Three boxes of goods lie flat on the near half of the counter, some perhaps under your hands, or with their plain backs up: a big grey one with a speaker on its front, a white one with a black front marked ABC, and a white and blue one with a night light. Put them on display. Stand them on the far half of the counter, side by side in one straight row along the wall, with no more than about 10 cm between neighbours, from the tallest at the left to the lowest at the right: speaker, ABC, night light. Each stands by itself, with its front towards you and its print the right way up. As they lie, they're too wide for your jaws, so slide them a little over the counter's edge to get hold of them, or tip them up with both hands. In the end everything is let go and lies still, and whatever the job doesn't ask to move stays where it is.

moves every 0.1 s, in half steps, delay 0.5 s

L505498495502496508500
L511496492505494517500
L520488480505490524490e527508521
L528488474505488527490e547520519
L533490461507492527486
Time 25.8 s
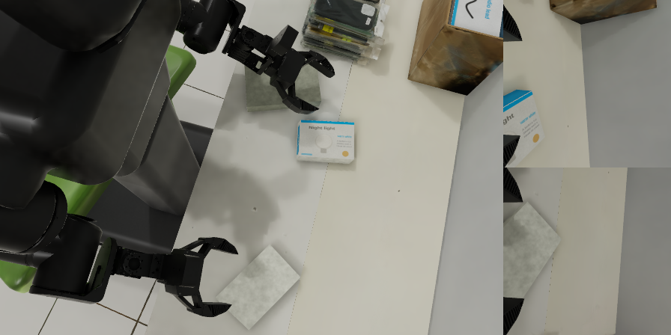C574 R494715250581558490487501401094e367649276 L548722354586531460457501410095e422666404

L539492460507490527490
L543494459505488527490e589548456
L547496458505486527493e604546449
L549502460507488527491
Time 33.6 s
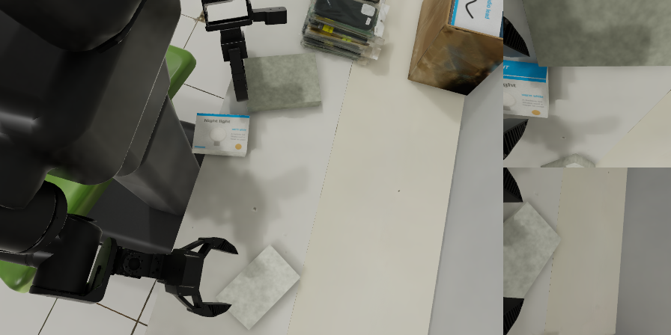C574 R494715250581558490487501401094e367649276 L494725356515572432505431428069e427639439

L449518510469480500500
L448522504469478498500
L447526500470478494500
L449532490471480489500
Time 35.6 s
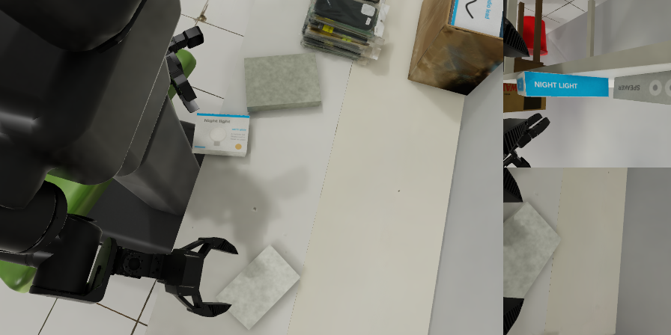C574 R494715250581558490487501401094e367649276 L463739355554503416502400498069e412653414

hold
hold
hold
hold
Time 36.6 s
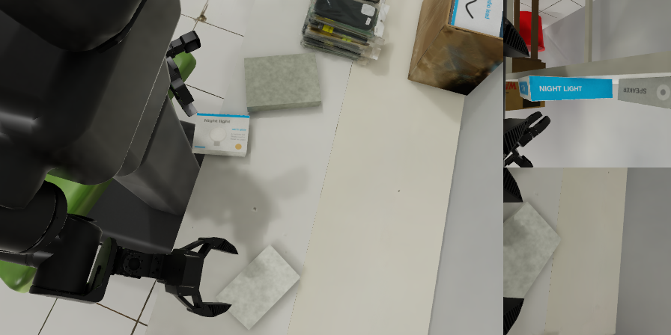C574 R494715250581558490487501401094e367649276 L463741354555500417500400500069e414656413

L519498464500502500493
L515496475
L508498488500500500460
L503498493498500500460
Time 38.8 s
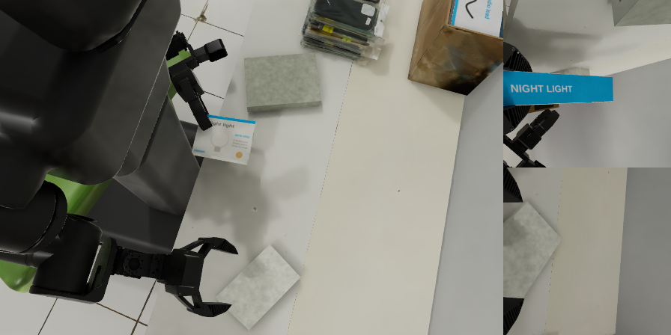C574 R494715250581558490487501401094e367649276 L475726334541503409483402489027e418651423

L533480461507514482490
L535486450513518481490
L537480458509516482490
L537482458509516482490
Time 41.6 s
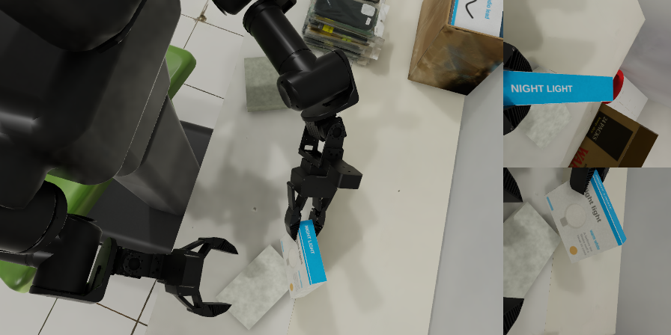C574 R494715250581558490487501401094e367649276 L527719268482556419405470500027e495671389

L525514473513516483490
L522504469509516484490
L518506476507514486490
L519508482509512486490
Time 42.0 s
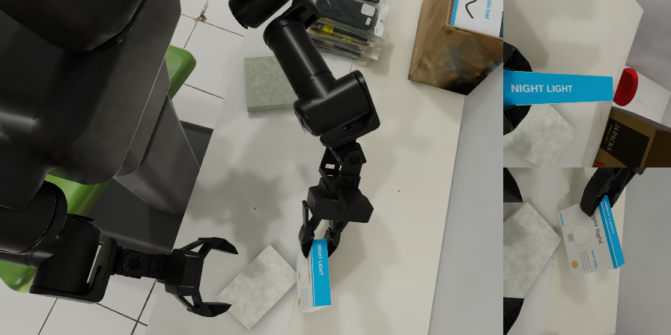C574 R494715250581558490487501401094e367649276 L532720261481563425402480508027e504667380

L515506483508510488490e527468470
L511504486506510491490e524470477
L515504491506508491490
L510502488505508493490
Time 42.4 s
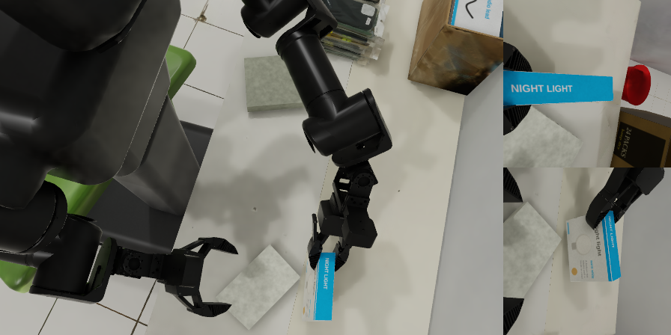C574 R494715250581558490487501401094e367649276 L536722255481571433402490518027e511661370

L510504488505508493490
L510504490505506493490
L507502493503504493490
L503498495
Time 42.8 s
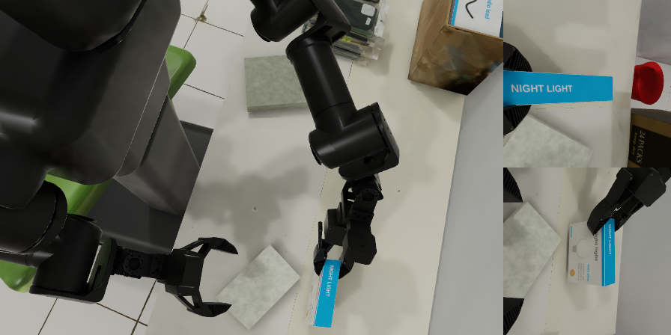C574 R494715250581558490487501401094e367649276 L539724253481576437403496523027e514656365

Le508490498
Le508490498
L504498501
L505500503
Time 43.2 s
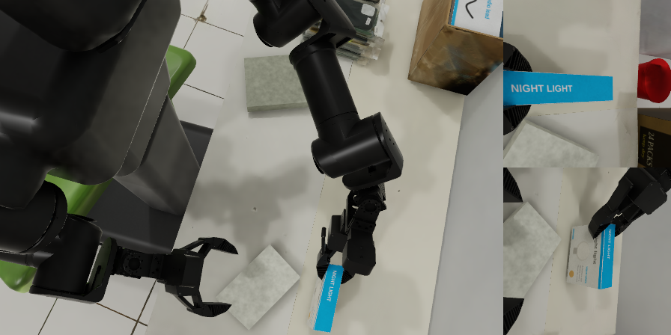C574 R494715250581558490487501401094e367649276 L540725251482579441404499528027e515654361

hold
hold
hold
hold
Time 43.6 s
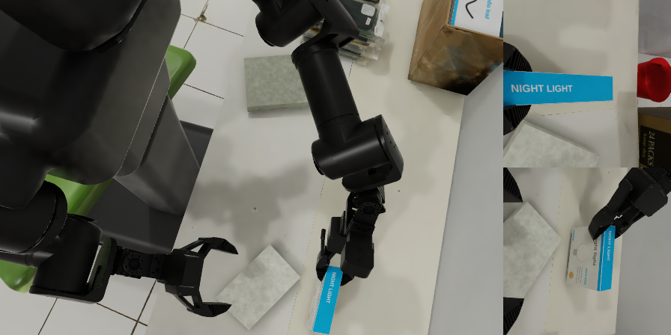C574 R494715250581558490487501401094e367649276 L540725250483579441404500529027e516653360

hold
hold
L500506500
L500512500500500498490
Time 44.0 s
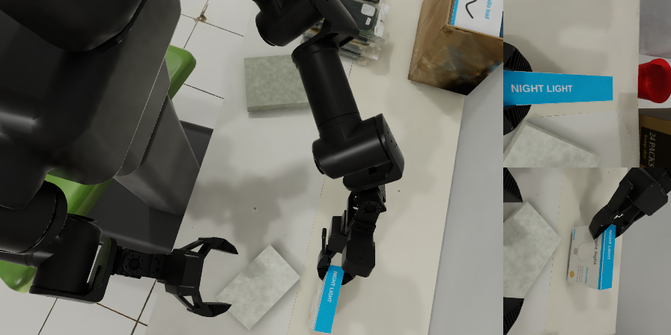C574 R494715250581558490487501401094e367649276 L540725251483579441404500528027e516653361

L500514500
L496516501502500498490
L498516500499500496490
L496516501
L496512503500500498534
L500506502502500500534e506494499
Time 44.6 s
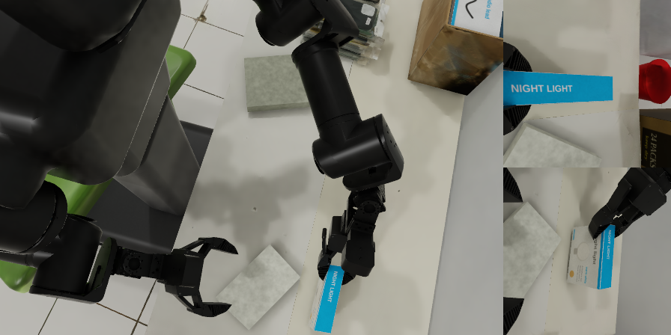C574 R494715250581558490487501401094e367649276 L541726251484579441404501528027e516653361

L498502500502500500529e506492499
L504502501502500498513
hold
hold
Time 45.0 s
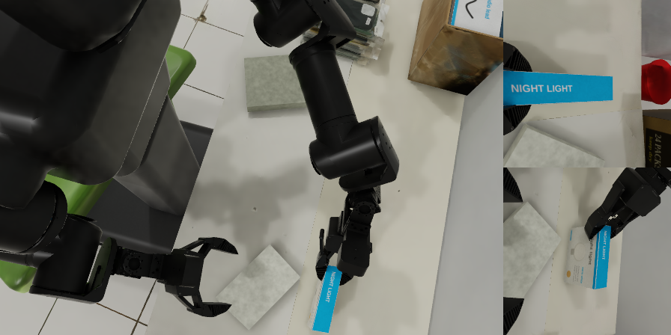C574 R494715250581558490487501401094e367649276 L541728251485579440404504528029e515654361

hold
hold
hold
hold
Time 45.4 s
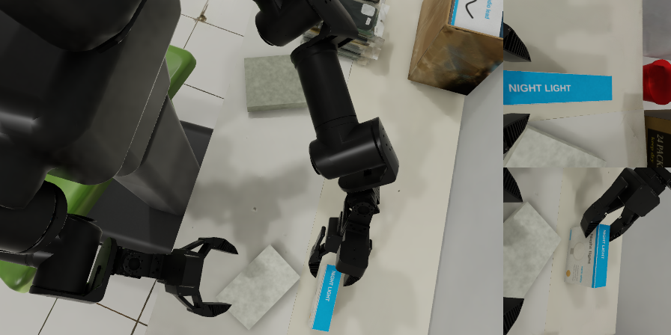C574 R494715250581558490487501401094e367649276 L541728251485579441404504529059e516653361

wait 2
R505500493503508506500 L500482508
R512500487507516513500 L503466514
R525498481509522515500e539548490 L509446527
R532500477509524515500e554562485 L511438537496500501500
R529500480504516511500 L512452530
R530502478506516509496 L510472543
R528514474507518513500e567554497 L507482558494502501500
R533512471506520511500e571552490 L514488569494500501500
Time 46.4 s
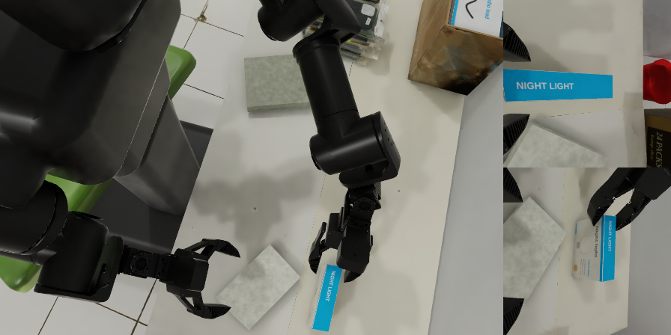C574 R495717248574565484476504403094e372654278 L541723254485580441404503529059e517652365

R530516468504518511500 L509494567494500501500
R531522470507518513500 L507492566492500502500
R531522471507520513500 L510498573494500503500
R522512475504512507500 L505498548
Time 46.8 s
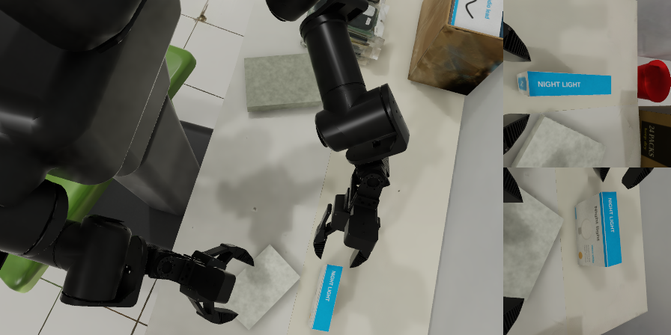C574 R499718245566573480465505406093e381663277 L542717261484578440404503529059e520651374

R518516480505512507500 L505496544496500501500
R520526478507516513500e556520473 L505494556492500502500
R527530472507518515500 L513500577494498501500
R518518478504512509500 L505500548
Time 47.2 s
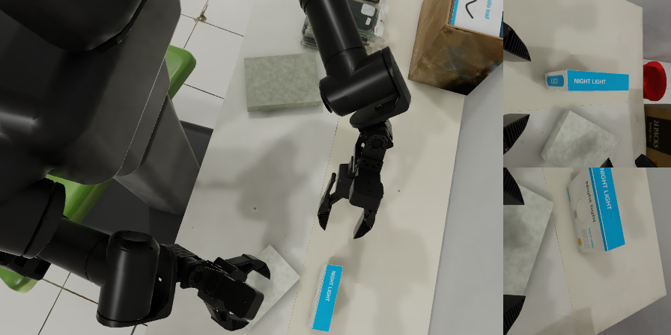C574 R505723239555580475452505412091e396673276 L545716276484575436404503529059e519651389

R517518484505512507500 L505496544496500501500
R517524482507516513500e544508477 L505494558492502502500
R522528479507520515500 L515500578
R515518485504512509500 L508500549496498503500
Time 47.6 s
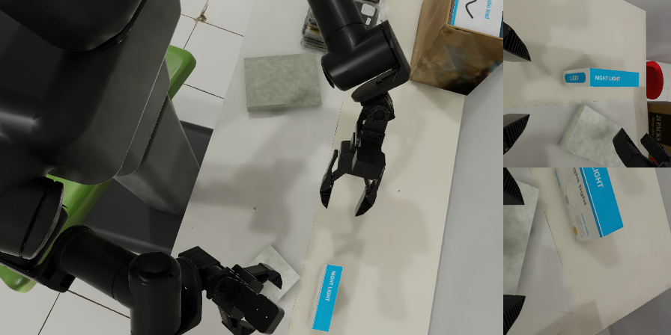C574 R509728234544585472441504419091e408677271 L547715289483573433404503528059e517650402

R511514494505508505500e519502482 L507496544
R506516491504510507500e520500478 L507496558494500501500
R508520488504512511500 L513498577494500501500
R509512496503508506500 L508502551
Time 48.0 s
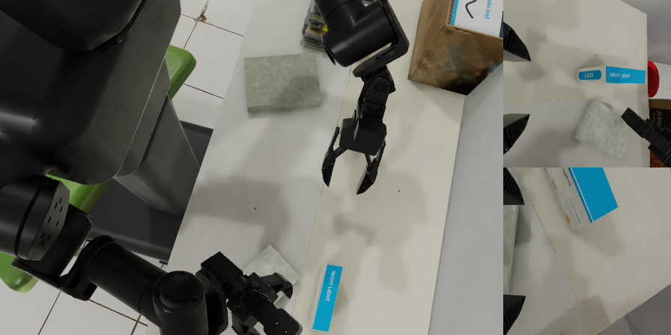C574 R512731231535589472434502425091e417679268 L548715299482570431404504529059e514648410

R506502499e497498472 L510502549496500501500
Re482496461 L507496558494500501500e476496531
R496504499 L516502580496498501500
R498504502 L507500547
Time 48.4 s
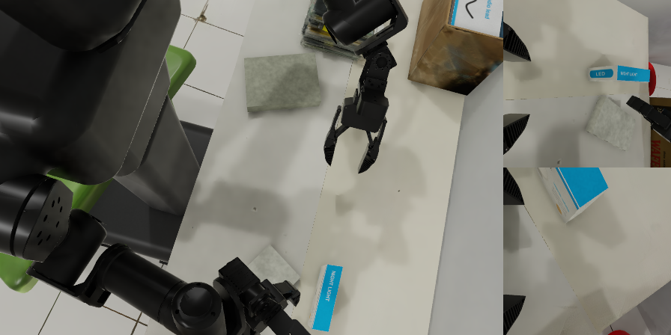C574 R514735229526592472427500431091e422680264 L549714312481567428404503529059e510645419

Re490494469 L510502549496498503500
Re485492456 L508496560494500503500
R494504499 L516502580496498501500
R497502505 L510500549
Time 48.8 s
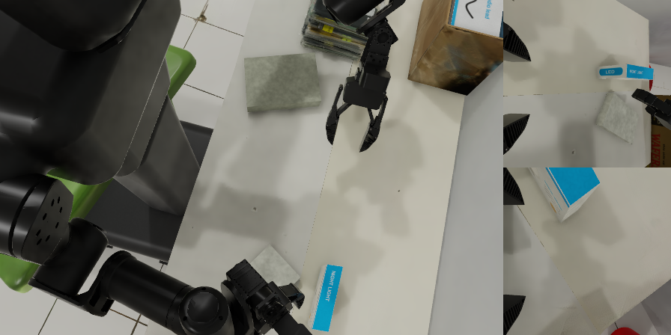C574 R515736229526592472426500432091e423679260 L551714323480564426404504529059e506643425

Re488492462 L507502547498498500500
Re486488452 L506496550494500501500
R496504499 L512502559
R499502504 L509500545498498500500
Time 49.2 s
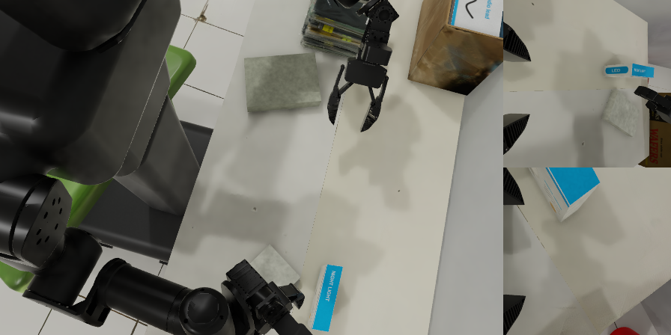C574 R515736228526592472426500432091e421679256 L553713335480562424404503529059e503642429

L507498535
Re493490463 L506500529498500500500
Re492488461 L505500524
R497502496 L503500518
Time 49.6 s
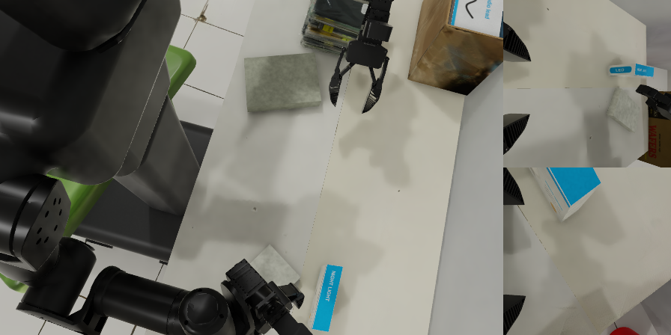C574 R515736229526592472427500432091e420678252 L554713344479559422404503528059e501640432

L503498514498500500500
L503498516
L503500516
Re497492474 L503500516
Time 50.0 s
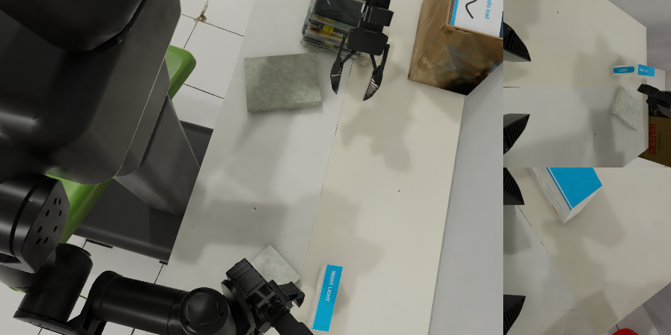C574 R515736229526592472426500432091e419677250 L555713350479559422404504528059e501639433

Re497492474 L502500512
L501498506
hold
Le496508499
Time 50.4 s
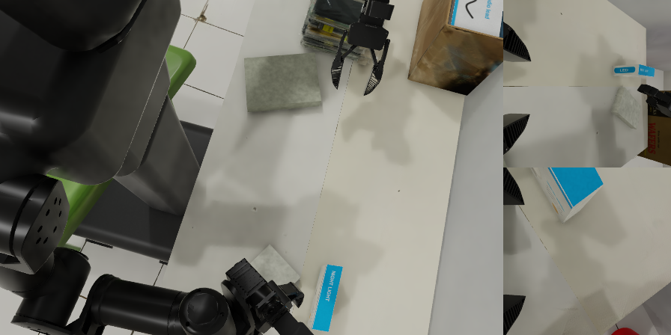C574 R515736229526593472426500432091e419676248 L555713353479558421404503528059e500640433

Le495508497
hold
hold
hold
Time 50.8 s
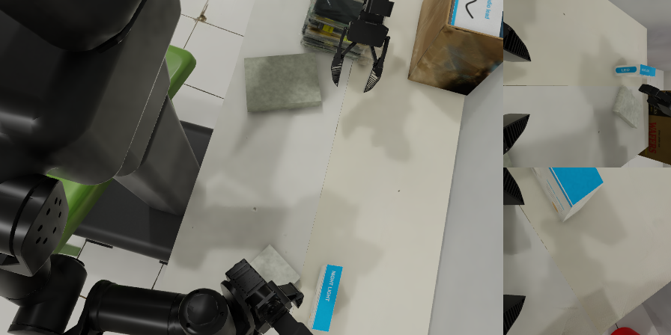C574 R514736229526593472426500432091e418675246 L555713354479558421404503528059e500640434

hold
hold
hold
hold
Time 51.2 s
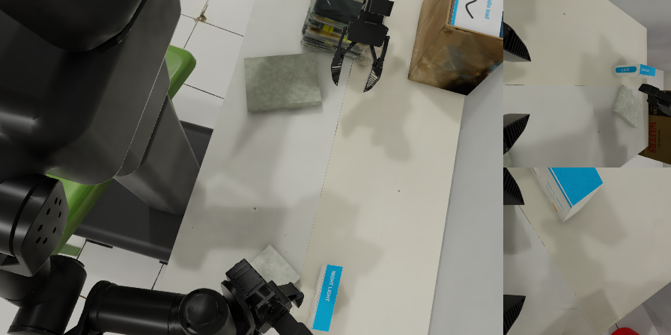C574 R515736229526593472426500432091e418675245 L555713354479558421404503528059e499640434

hold
R500512500
R500526500
R500544500
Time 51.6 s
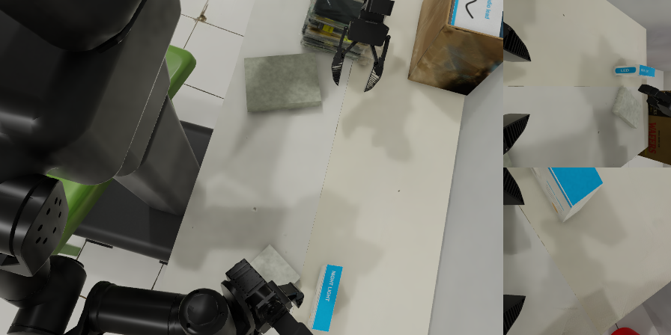C574 R515736229526593472426500432091e418675245 L556713354479558421404504528059e499640434

R500556498
R486540511
R474518523
R456508537
R443504542e443490509
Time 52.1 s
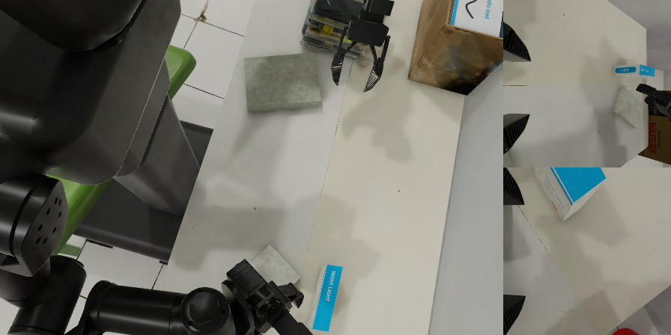C574 R515740228526592472426500432091e418675245 L555713354479558421404504528059e499640434

R454504534e456490503
R453502532
R446500537
R453504532
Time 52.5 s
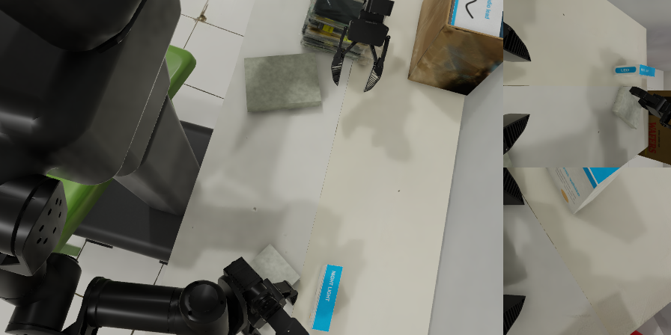C574 R510745231526592471426500433091e414675247 L555713354479558421404504528059e499640434

R453502532
R446500537
R454502534
R452502536
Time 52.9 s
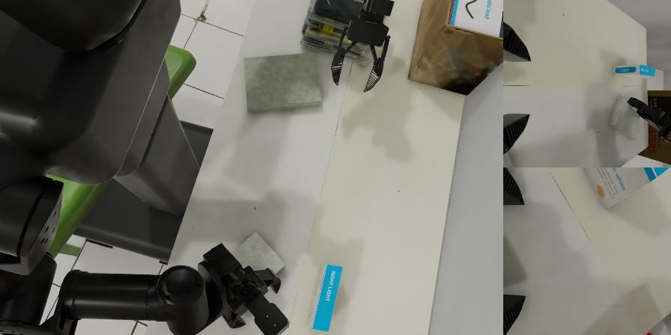C574 R502746237526592472426500433091e405673248 L555713354479558421404504528059e499640434

R446500537
R454504536
R454502534
R446498537
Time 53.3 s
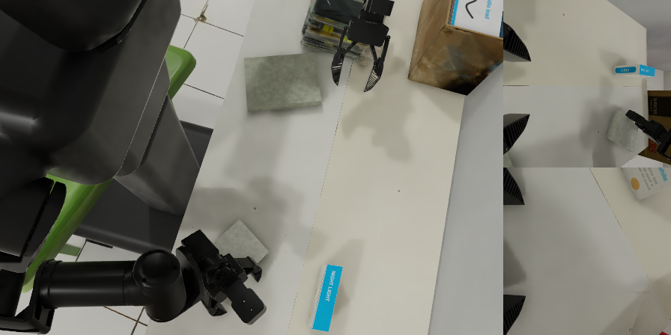C574 R491746244525593472426500432091e395670252 L555713354479558421404504528059e499640434

R456502533
R470502524e479484498
R475498517e481484496
R478480514
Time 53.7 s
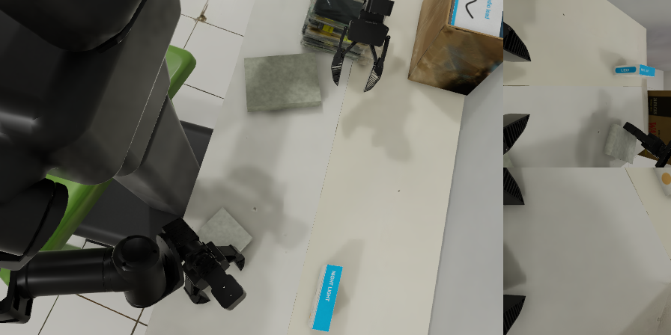C574 R482746249526592471426500433091e387666254 L555713354479558421404504528059e499640434

R488462511
R494450501495496497500
R490448500491490494500
R480456504486480491495
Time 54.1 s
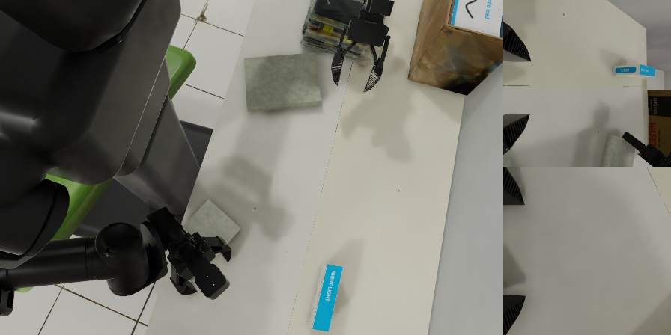C574 R475746254526592472426500433091e381662255 L555713354479558421404504528059e499640434

R474466511481474487495
R464474515479474488494
R463474518479474488500
R465476517479474488500
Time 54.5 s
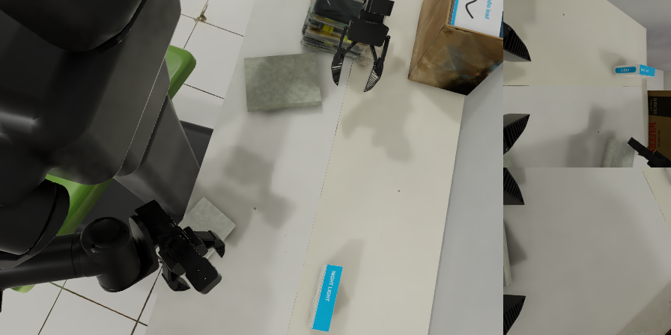C574 R473737255528591469428499430091e376657253 L555713354479558421404504528059e499640434

R465480517481472487500
R462484516480472490500
R462486514480474490500
R464486513480474490495
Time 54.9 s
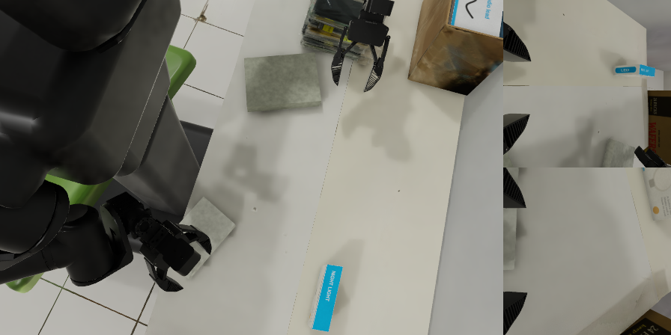C574 R469731255542583462440494420085e370648249 L555713354479558421404504528059e499640434

R463488511478472490495
R466490513479472488495
R465492511479472488500e496478489
R467494510477474488500e496484493
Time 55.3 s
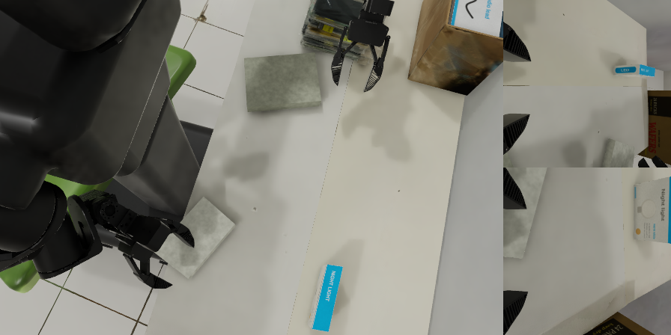C574 R462725257559570459457484411084e366638242 L555713354479558421404504528059e499640434

R467496509478474490500
R469496508477474488500
R471496506477474488500
R473500505477472488495
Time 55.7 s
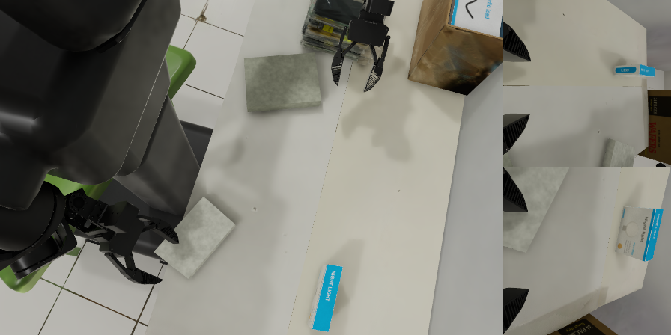C574 R457722259572558461471474408080e365633238 L555713354479558421404504528059e499640434

R474500505477472486495
R474502505477474488494
R476504505477474488500
R480504504477474486500
